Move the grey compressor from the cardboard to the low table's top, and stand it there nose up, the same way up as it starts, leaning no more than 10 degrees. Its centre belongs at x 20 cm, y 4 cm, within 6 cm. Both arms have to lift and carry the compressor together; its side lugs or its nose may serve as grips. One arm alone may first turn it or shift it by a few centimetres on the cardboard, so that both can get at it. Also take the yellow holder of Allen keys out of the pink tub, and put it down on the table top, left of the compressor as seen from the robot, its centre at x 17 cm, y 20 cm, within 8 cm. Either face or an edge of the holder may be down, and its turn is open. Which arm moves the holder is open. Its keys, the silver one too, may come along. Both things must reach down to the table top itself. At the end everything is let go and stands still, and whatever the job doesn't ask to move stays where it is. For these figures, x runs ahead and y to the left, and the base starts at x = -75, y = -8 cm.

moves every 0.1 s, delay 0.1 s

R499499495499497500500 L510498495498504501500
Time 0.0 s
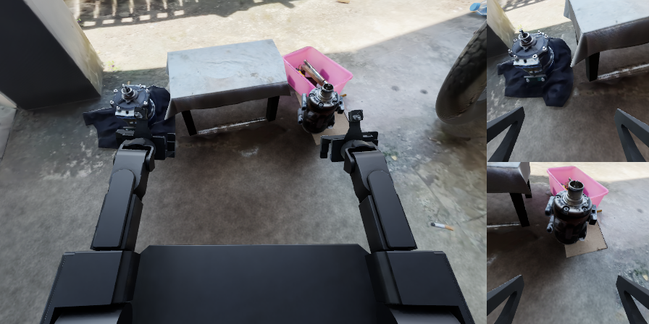C560 R573632349507554584599486501099e581606231 L433630348487554583598517504099e431606231

R497499490498493500500 L523499488497508500500
R500496484498490499500 L534494486497511500500
R503498479497489498500 L538497480495513501500
R502499480498491498500 L534498480496512502500
R500498482498491499500 L531496481496511502500
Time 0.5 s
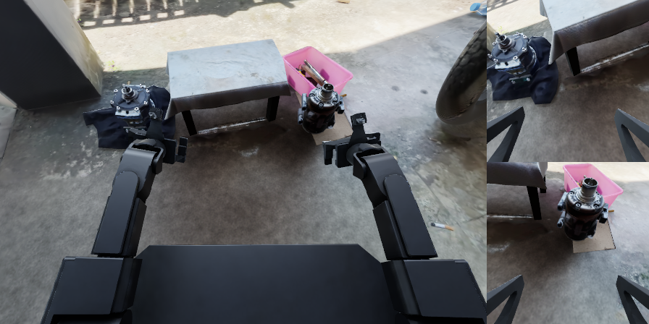C560 R571631343492558581597487519099e589604227 L448628343501560580597519485099e431606229

R497498480497489500500 L533496480495513502500
R501497479497489498500 L535495480496513501500
R501498478497489498500 L535496479496513501500
R499498479498488499500 L536497478495513501500
R499499479497488499500 L536497478495513501500
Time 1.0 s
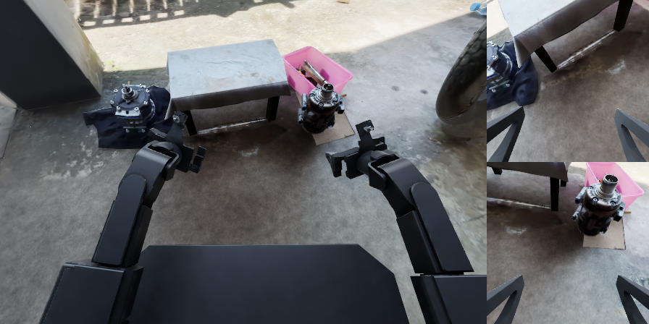C560 R571630334476562575592488538099e599599222 L464626335515568572591520463099e430606228

R500500478497489498500 L536496479495513501500
R498499479497488498500 L536496478495514501500
R496500478496488499500 L536495480496514500500
R498499479497488499500 L535494481496513501500
R498499478497488499500 L536494481495513501500
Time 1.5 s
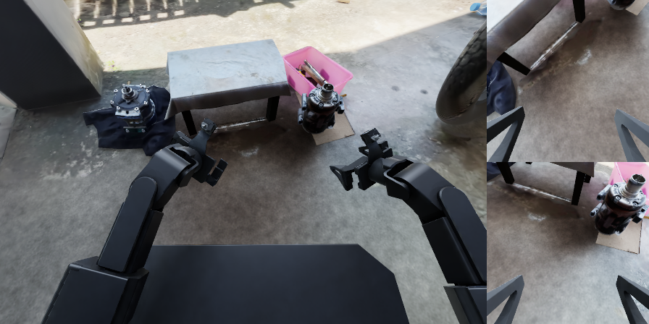C560 R570628325463565566582490557099e609593219 L480626326526576559580518442099e430605230

R498501477496489499500 L539491483496513500500
R497500477496488499500 L540488486497513499500
R497500477497488499500 L541488485497513499500
R498500478497488499500 L542489484496513499500
R497501477496488499500 L547488483496514497500
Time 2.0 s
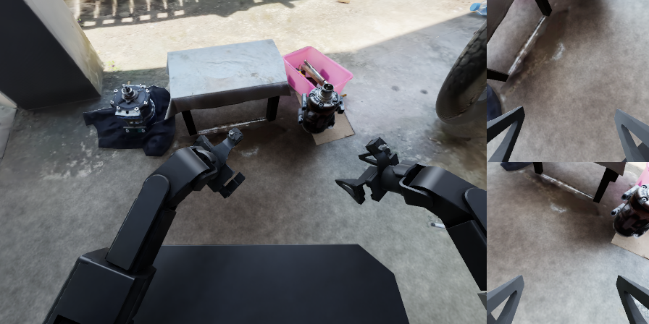C560 R569627317452568555570492571099e616587218 L492625318533582547566515427099e432605234

R497501478496488499500 L545488484497514498500
R498500478496488499500 L544489483496513499500
R498500477496488499500 L544489483495513499500
R498500477496488499500 L546489483495514498500
R497501477496489500500 L544491484496513498500
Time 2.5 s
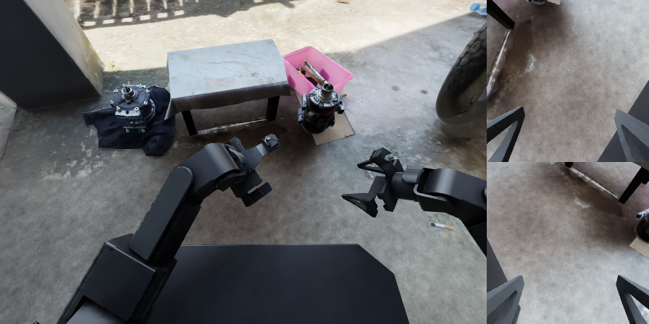C560 R568626307443572540553496585099e623580219 L510621311540586532548510413099e438606242

R498501480497490500500 L539494484495512499500e513496522
R498501482497492500500 L534495485495510499500e508495523
R499501485497493499500 L526495490498509500500
R498502487498494499500 L521497490497507500500
R498501490498495500500 L521497490497506499500
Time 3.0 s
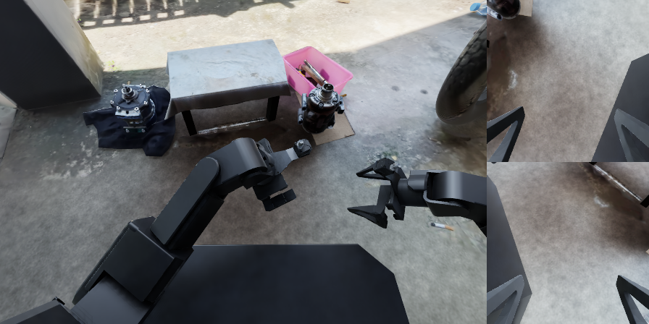C560 R568626300438573528541499591099e627576220 L522620306542588520535505406099e443604251

R498500492498496500500 L522494491498505498500e502494518
R500500494499497500500 L518495492498504498500e497492520
R500500495 L512497494500506500500
R500500495499497499500 L506502494498504501500
R500500494499497499500 L506503494497503501500
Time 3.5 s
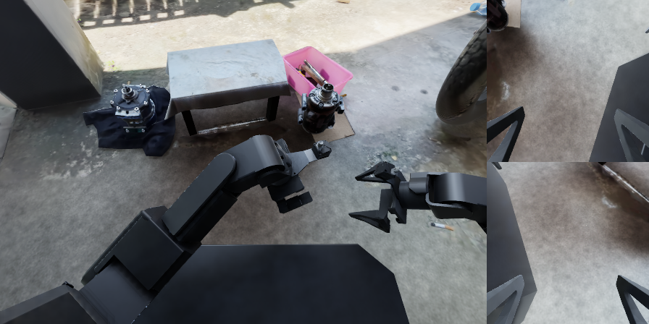C560 R567626298437573525537500593099e628575220 L529618304545588516529502404099e444602257

R500500495499497500500 L509500494498503500500e495492516
R499499496 L508499495e494492515
L501501497501503501500
L497503497
L499502497
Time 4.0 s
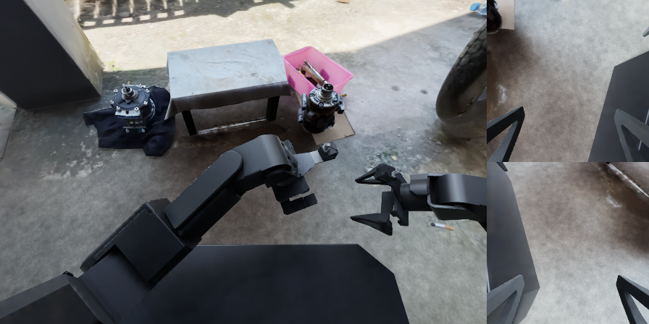C560 R567626297436574523535501594099e629574221 L531617303545588514527502404099e443601260

L499502497
L499502497
L499502497
L500501497
L501500498
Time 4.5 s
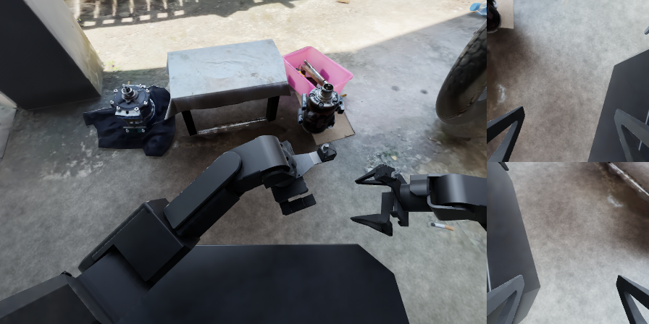C560 R567626296436574522534501594099e629574221 L531618302545588514526501404099e443601261

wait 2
B504497501
B508494502
B512491503
B515489504
B516488504
B516487505
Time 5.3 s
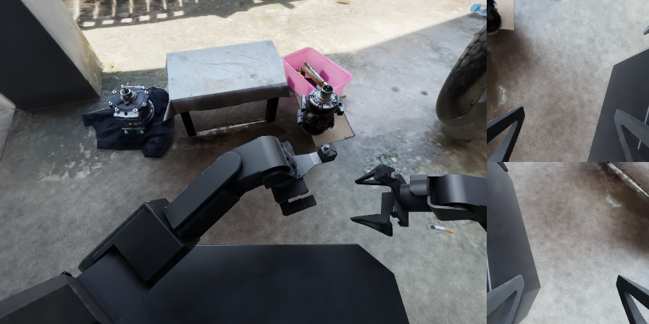C560 R567626296436574522534502594099e629574221 L531618302546588513526501404099e443601260

B516487505
B516487505
B516487504
B516487504
B516488504
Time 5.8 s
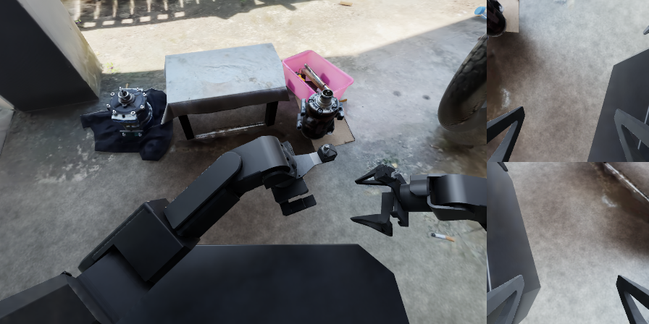C560 R567626296436574522534502594099e629574221 L531618302546588513526501404099e443601260

B516488504
B516488505
B516487505
B516487505
B516487504
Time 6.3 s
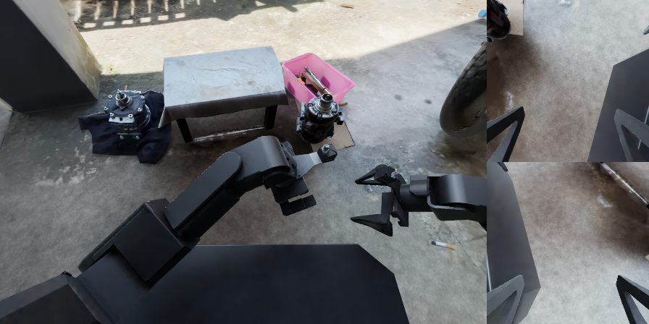C560 R567626296436574522534502594099e629574221 L531618302546588513526501404099e443601260

B516487504
B516487504
B516487504
B516487505
B516488505
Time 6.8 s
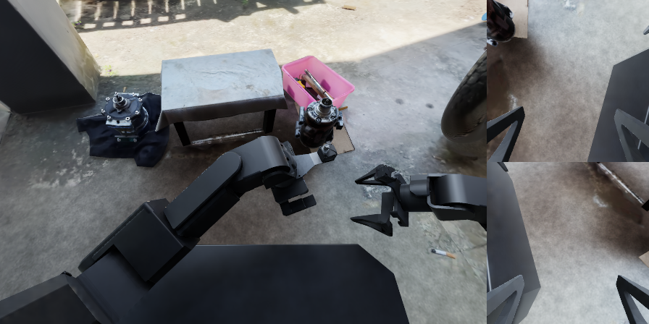C560 R567626296436574522534502594099e629574221 L531618302546588513526501404099e443601260

B516488505
B516488504
B516487504
B516487504
B516487505
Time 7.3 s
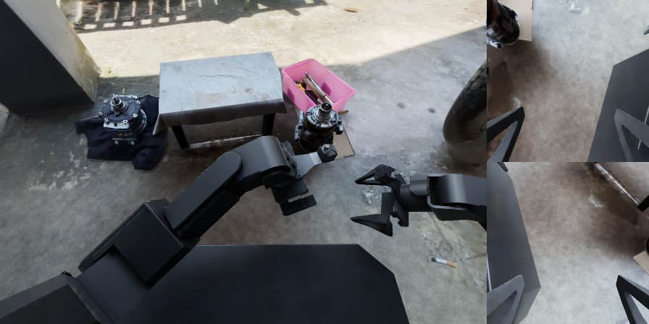C560 R567626296436574522534502594099e629574221 L531618302546588513526501404099e443601260

B516487505
B516487504
B516487505
B516487504
B516487504
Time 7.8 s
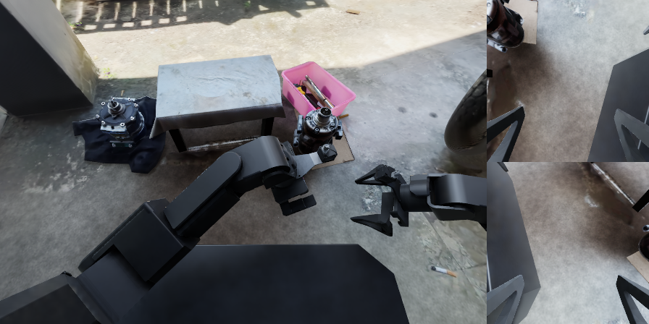C560 R567626296436574522534502594099e629574221 L531618302546588513526501404099e443601260

B516488505
B516488505
B516488505
B516487504
B516487504
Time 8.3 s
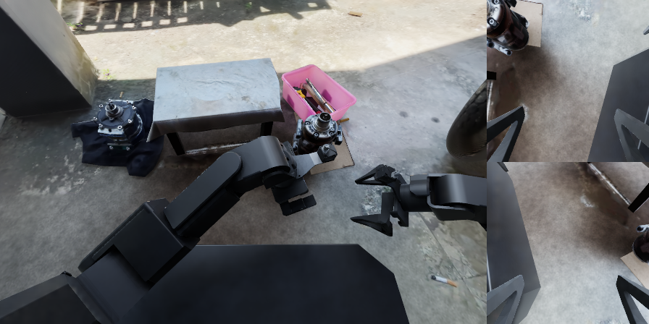C560 R567626296436574522534502594099e629574221 L531618302546588513526501404099e443601260

B516487504
B516487504
B516487505
B516487505
B516487505
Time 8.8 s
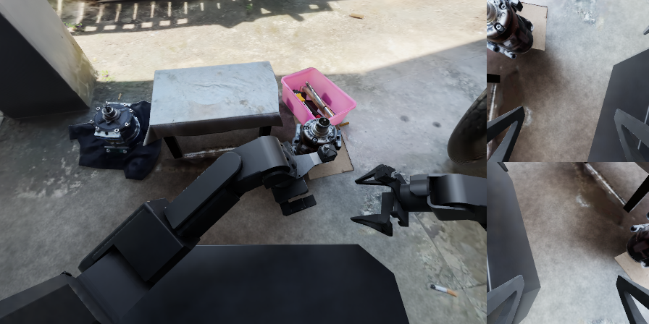C560 R567626296436574522534502594099e629574221 L531618302546588513526501404099e443601260

B516487504
B516487504
B516488504
B516488505
B516488505
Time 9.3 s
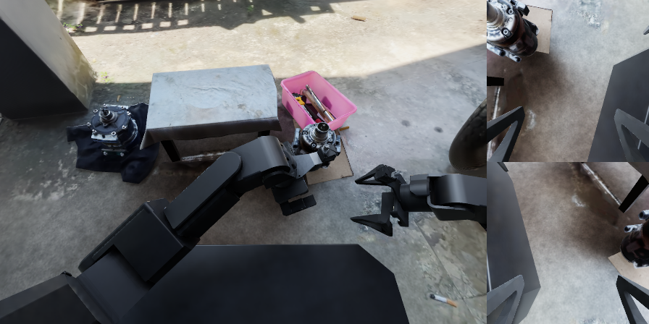C560 R567626296436574522534502594099e629574221 L531618302546588513526501404099e443601260

B516487505
B516487504
B516487504
B516487504
B515487504
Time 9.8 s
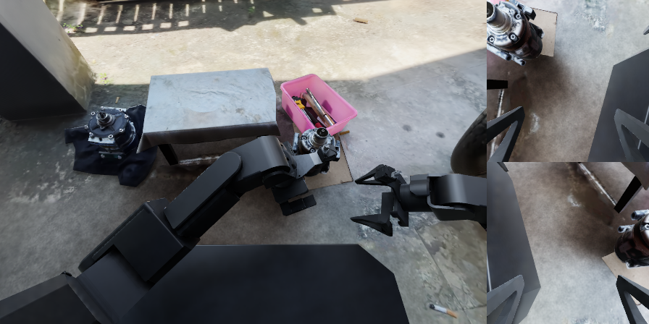C560 R567626296436574522534502594099e629574221 L531618302546588513526501404099e443601260

B515487505
B515487505
B516487504
B516487504
B516488504
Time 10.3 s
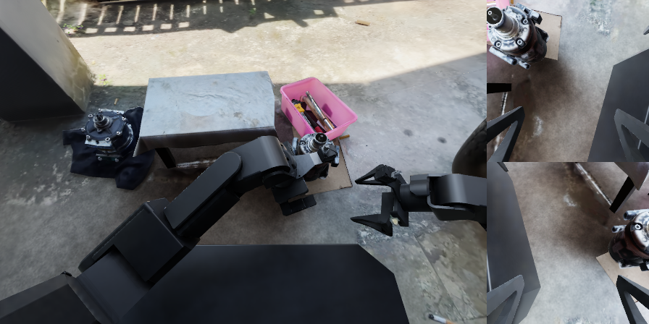C560 R567626296436574522534502594099e629574221 L531618302546588513526501404099e443601260

B516488505
B516488505
B516487505
B516487504
B516487504
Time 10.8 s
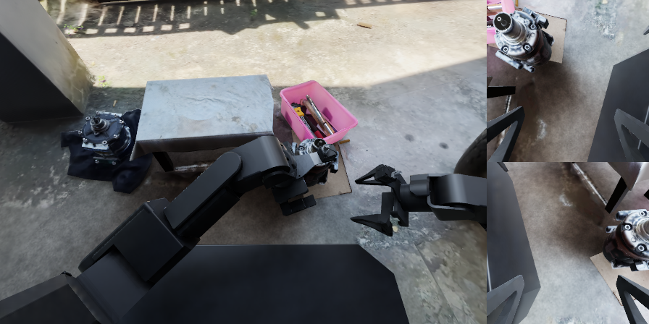C560 R567626296436574522534502594099e629574221 L531618302546588513526501404099e443601260

B516487504
B516487504
B516487505
B516487505
B516487505
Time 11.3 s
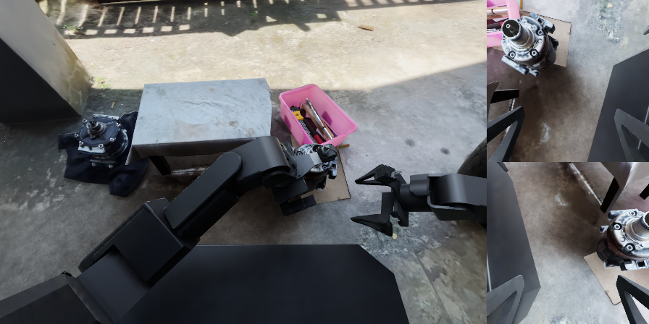C560 R567626296436574522534502594099e629574221 L531618302546588513526501404099e443601260

B516487505
B516487504
B516487504
B516488504
B516488504
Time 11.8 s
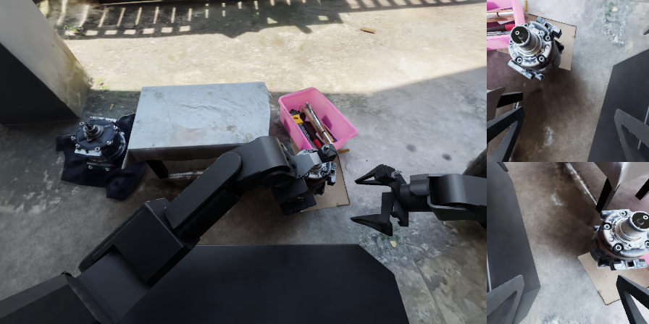C560 R567626296436574522534502594099e629574221 L531618302546588513526501404099e443601260

B516488505
B515487505
B515487505
B515487504
B516487504
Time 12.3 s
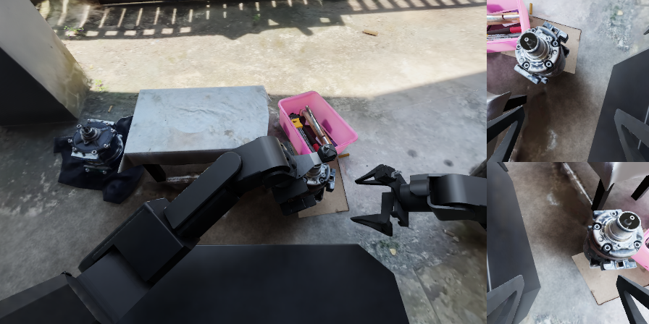C560 R567626296436574522534501594099e629574221 L531618302546588513526501404099e443601260

B516487504
B516487504
B516487505
B516487505
B516487505
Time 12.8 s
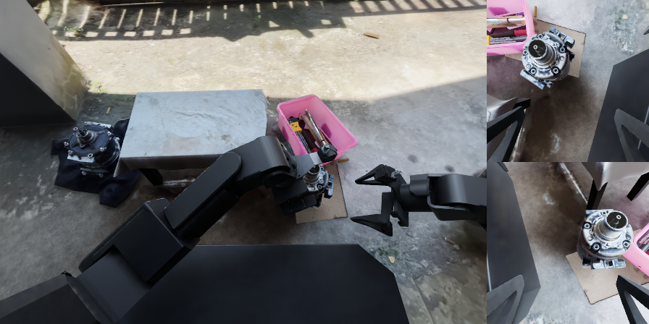C560 R567626296436574522534501594099e629574221 L531618302546588513526501404099e443601260

B516487504
B516487504
B516488504
B516488505
B516488505
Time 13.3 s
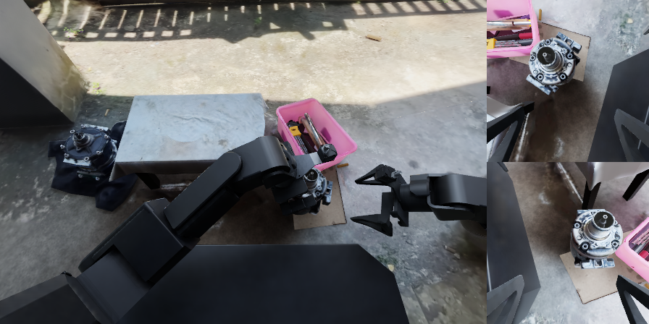C560 R567626296436574522534501594099e629574221 L531618302546588513526501404099e443601260

B516487505
B515487505
B515487504
B515487504
B516487504
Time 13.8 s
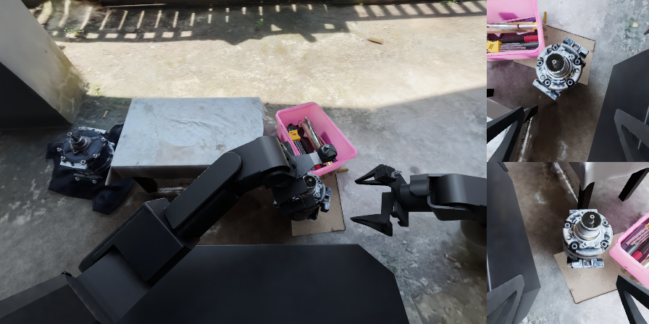C560 R567626296436574522534501594099e629574221 L531618302546588513526501404099e443601260

B516487504
B516487505
B516487505
B512490503
B508493502
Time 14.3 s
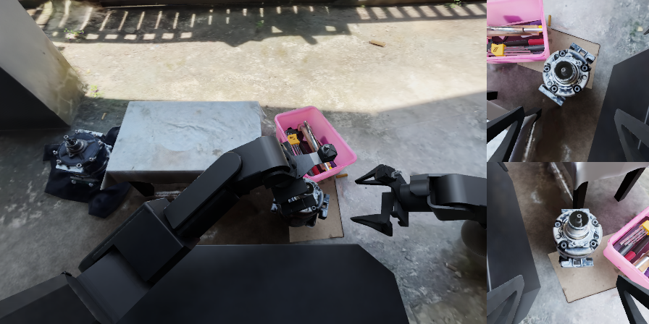C560 R567626296436574522534501594099e629574220 L531618302546588513526501404099e442601260

B504496501
hold
hold
hold
R500512501 L504508502
R500524502500500499500 L508517504
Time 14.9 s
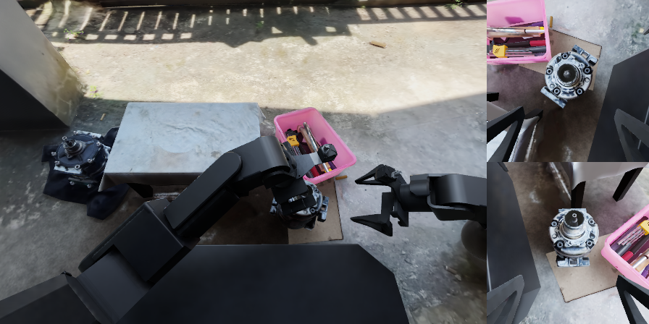C560 R567627296436574522533500594099e628575221 L532618303547587514526501404099e443600261

R499535503498501499500 L510527505
R496539504498501499500 L511531505498500503500e505496510
R497537507 L514528504e508495512
R494536507 L515524506
R492536507 L515523508
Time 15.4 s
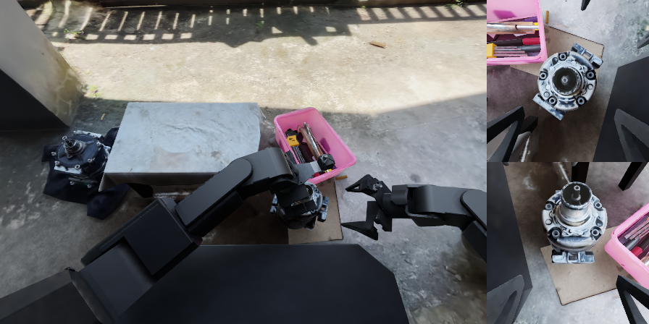C560 R567646297438576522533499595099e622581223 L536633305546588512527500404099e445600263

R489533507498501500500 L515522505
R492524506 L511514505
R492518507 L509510505
R492517506 L510508505
R489516506 L509508504
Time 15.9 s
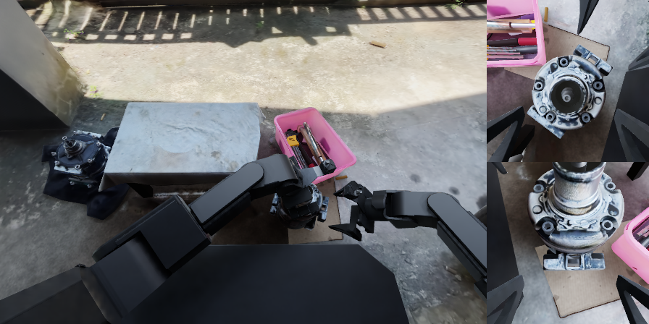C560 R564655299439576521533500594099e618586227 L540640306545588512527499404099e448600264

R490513505 L508506504
R494509505 L506503504
R495507505 L507502504
R494507505 L508501504e504495509
R492507505 L508502503e505495510
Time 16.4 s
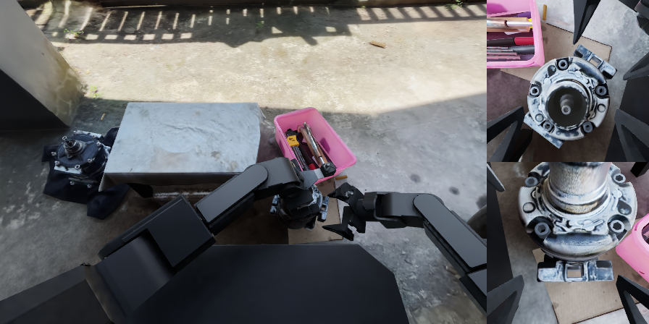C560 R561660300439576521533501594099e615588229 L542644307545589512527500404099e450599265

R492508505 L507502504
R492508505 L506504503
R494506504 L506501502
R496503504 L506498502
R498502503 L506496503
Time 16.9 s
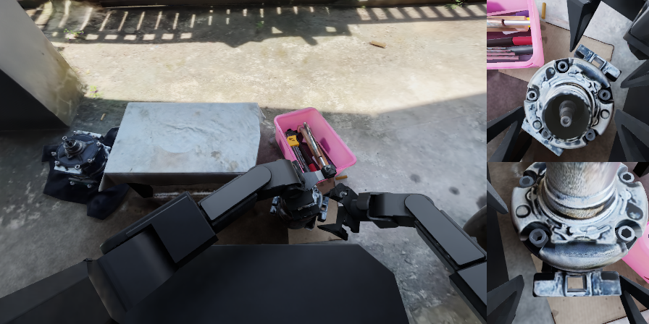C560 R559662300438576521533501594099e614589230 L542646307544589512527499404099e451598267

R498501504 L506496503
R498501504 L506495503
R497501503 L506495502
R498501501 L504496501
L502499500
